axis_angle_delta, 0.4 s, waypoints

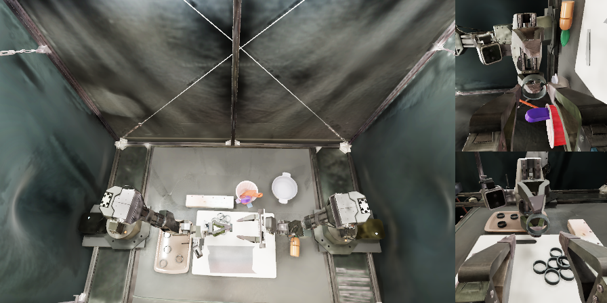R -24 -32 140, -1 100 -2, 100 1 0, 53. L -23 10 143, 0 -100 -2, 1 2 -100, 31. Camera -219 15 1234, 45 1 -89, 2 -100 0

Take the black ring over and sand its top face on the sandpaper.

right position: 0.1 1.7 0.2; rotation: 0.86 0.39 -0.33 0.6; gripper: 5.2
left gripper: 2.4
